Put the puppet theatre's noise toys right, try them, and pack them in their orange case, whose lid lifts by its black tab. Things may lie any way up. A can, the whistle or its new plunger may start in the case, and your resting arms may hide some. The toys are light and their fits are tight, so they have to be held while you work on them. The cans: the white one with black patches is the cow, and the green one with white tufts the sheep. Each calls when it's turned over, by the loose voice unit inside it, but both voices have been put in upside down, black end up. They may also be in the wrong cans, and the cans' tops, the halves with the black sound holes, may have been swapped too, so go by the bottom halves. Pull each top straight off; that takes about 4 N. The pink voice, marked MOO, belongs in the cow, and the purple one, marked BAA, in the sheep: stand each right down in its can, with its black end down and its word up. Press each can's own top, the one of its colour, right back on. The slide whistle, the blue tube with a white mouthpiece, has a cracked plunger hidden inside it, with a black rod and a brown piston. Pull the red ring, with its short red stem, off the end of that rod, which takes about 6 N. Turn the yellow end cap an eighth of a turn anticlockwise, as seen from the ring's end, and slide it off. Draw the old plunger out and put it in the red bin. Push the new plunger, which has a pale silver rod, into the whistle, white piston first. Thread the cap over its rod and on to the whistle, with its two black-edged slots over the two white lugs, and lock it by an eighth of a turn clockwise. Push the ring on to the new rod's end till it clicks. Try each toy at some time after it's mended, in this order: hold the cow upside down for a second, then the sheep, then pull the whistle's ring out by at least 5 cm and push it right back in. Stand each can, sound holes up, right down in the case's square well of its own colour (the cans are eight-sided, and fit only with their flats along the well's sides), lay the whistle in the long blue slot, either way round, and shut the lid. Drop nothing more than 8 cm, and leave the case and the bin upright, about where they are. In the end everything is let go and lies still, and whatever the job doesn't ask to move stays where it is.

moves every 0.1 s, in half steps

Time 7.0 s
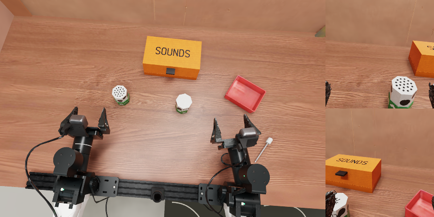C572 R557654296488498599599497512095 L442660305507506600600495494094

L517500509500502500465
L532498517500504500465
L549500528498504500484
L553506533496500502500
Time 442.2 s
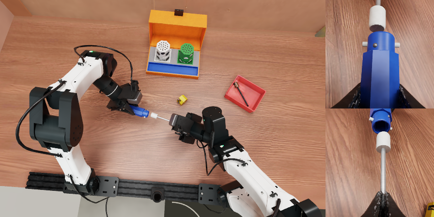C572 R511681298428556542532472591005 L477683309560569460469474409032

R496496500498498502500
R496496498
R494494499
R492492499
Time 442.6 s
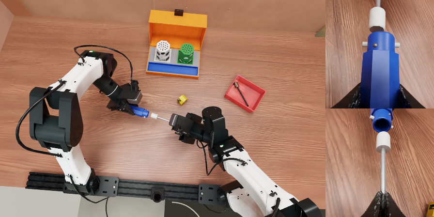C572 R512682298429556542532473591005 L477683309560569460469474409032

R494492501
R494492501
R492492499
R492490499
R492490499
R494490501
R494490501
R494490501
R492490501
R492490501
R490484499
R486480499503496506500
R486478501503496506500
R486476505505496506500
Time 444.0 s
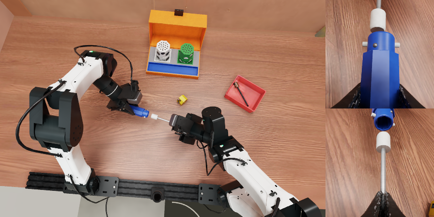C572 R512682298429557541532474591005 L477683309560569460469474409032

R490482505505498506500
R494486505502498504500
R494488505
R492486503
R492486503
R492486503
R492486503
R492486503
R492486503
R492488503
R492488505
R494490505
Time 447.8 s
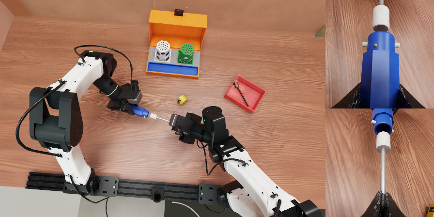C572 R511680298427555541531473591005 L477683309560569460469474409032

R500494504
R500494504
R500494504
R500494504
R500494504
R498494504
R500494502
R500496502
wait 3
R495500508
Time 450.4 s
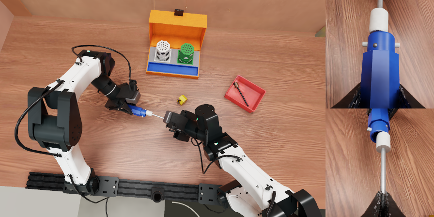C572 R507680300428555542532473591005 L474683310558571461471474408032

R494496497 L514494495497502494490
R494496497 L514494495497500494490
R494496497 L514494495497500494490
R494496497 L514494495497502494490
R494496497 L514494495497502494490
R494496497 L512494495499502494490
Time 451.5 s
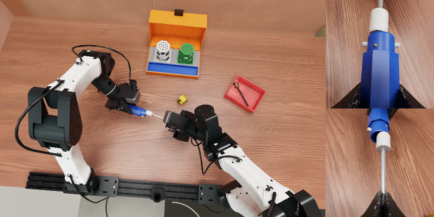C572 R507680300429556543533472590005 L475684310558571461470474408032

R529516487498502498500 L514492495497500494490
R537520483 L514492495497500494490
R538528477 L510494495
R519528486494500497500 L505498493
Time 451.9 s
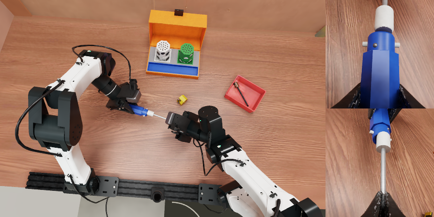C572 R508678299427553543533471590005 L476683310561569461471474408032

R500522498494500497500 L502500496
R496522502494500497500 L500502496
R497518506 L500502496
R499514506 L500500496
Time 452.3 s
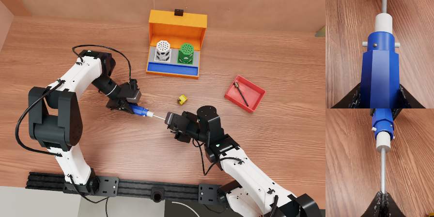C572 R507680299428555542532473591005 L476682310561569461471474408032

R500512504 L500500496
R506510499
R510510497
R510508497
R510508497
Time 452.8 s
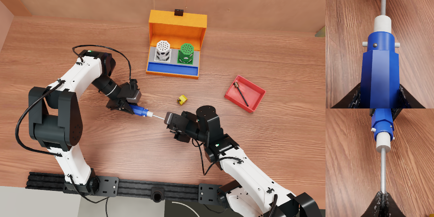C572 R507680299428555542532473591005 L476682310561569460470473408032

R508510497
R508510497
R508510499
R508510497
R508510497
R508510497
R510510499
R510510499
R508510499
R508510497
R510510499
R502516500496502496500
R496520500493502495500
R490520503493502493500
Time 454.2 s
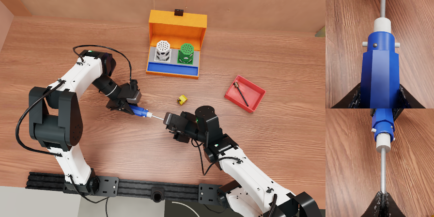C572 R506680299428555541531473591005 L476683309560569460470473409032

R488516505493502495500
R491514507493502495500
R489512507493500495500 L504498502
R483506514498500496500 L506496501
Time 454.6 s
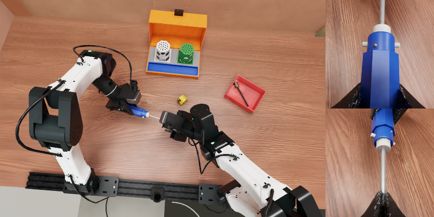C572 R504680300428557540531474592005 L475683309558570459469473409032

R479502516502500498500 L506496501
R473504516 L506496501
R469506517 L506496501
R467506517 L506496501
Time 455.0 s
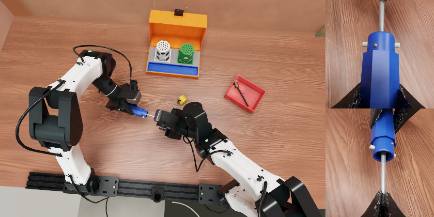C572 R499680302428557540529472591005 L476683309559570459469473409032

R467508515 L504498502
R467510515 L504498502
R465510515
R467510513
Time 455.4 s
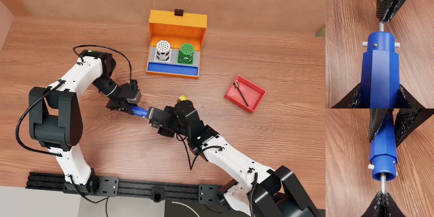C572 R493680304428557541530472591005 L476683309560569460470473409032

R467512513
R481512510
R491512507
R500504502
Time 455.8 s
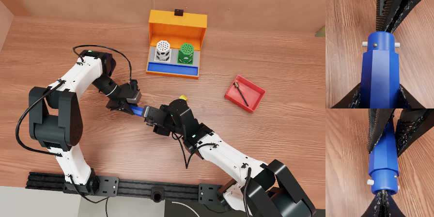C572 R489680305428557541530472591005 L476683309560569460470473409032

R502498502500500500500
hold
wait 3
R502498500500500500530
R502498502500500500530
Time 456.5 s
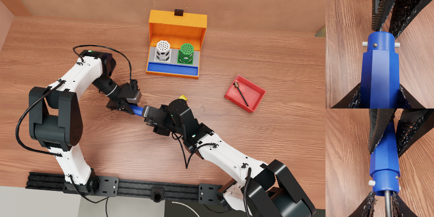C572 R489680305428557540530473591026 L476682310561569460470474408032

R502498502500502500515
R504500504 L498502498
R504502504 L496502498
R504502504 L496502498
R533498485498502496500 L496502498
R562494470494502497500 L496502498
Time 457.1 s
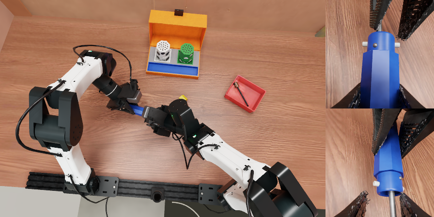C572 R490679304428557539529473592034 L477682310561568460470474408032

R594490472492510499533 L496502498
R621502481488520499533 L496502498
R629540509478536504515 L496502498
R627566533473548510500 L496502498
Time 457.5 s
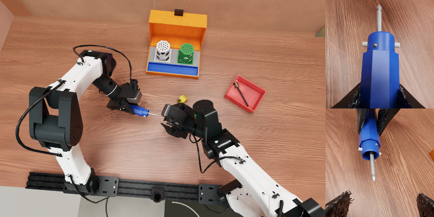C572 R505673303430556545539477589066 L477682310561568460470474408032

R632588537465556515500 L496502498
R635592530459560518500 L496502498
R615574532467552517500
R594556540477546516500
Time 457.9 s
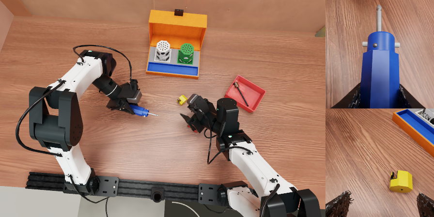C572 R527681314442555560568492573067 L477682310561569460470474408032

R549554536483530512500
R517562531482518506500
R505554516484510503500
R509532507490508501500
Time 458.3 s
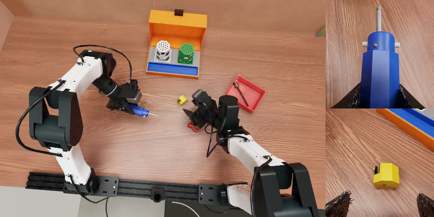C572 R530688318444556561573499568067 L476683310560569460470474408032

R510516505496508498500
R510514503496508498500
R510514503496506496500
R510516503496506496500
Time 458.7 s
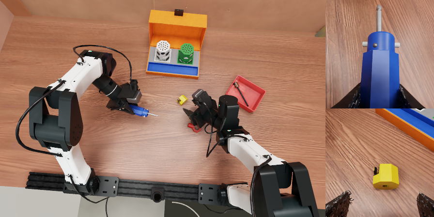C572 R530687319444555561574500568067 L476683310560569460470473408032

R510514503496506496500
R510516501496506496500
R510516501496506496500
R510518501496506496500
R510518501496506496500
R510518501496506496500
R510518501496506496500
R505536512493508495500
R498554522493508493500
R486560527493506495500
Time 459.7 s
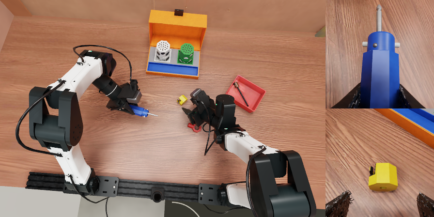C572 R529691321445557562574500567067 L476683309560569460470473408032

R483554532496506496500
R481548532496504498500
R481546530496504498500
R489532517
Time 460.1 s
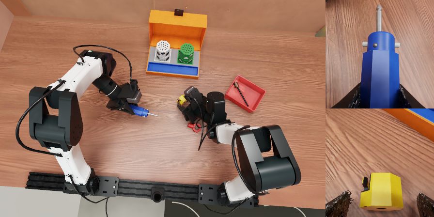C572 R524699327445557561574500567067 L476683309560569460470474408032

R499518506498504498500
R502500502500502500500
R498492500502500502500
R498494500
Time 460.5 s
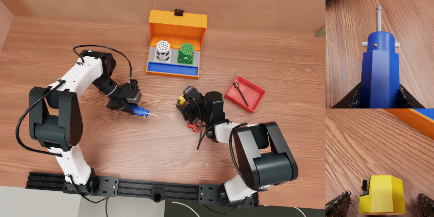C572 R524700327445557561575500567067 L476683309560569460470474408032

R498494500
R498494500
R498494500
R498494500
R500494500
R500496500
R500496500
R500496500
hold
R500496498
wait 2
R500496498500500500495
